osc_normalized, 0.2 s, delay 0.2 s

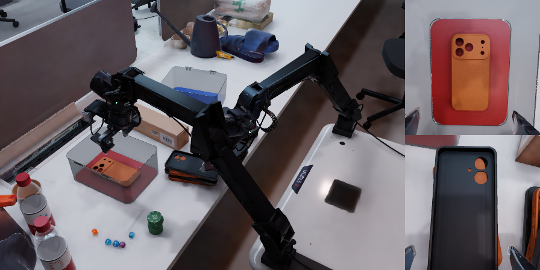R 291 150 85, 52 12 -85, 22 -98 0, 88. L 525 286 145, 33 2 -94, 5 -100 0, 87. Camera -120 866 853, 40 -66 -63, -85 -52 0

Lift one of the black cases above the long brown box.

[-0.002, 0.000, -0.027, 0.000, -0.004, -0.002, -1.00, -0.003, 0.001, -0.003, 0.000, 0.000, 0.000, -0.99]
